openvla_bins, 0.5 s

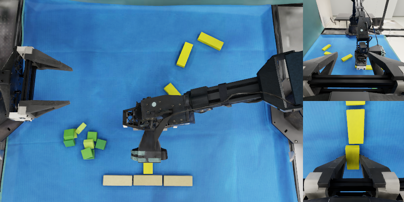R -3 65 791, 0 23 97, -100 -1 0, 27. L -183 -34 542, 99 3 12, 0 97 -24, 68. Camera 801, 2 -23 -97

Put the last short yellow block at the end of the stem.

128 128 128 128 128 128 51 128 128 128 128 128 128 255
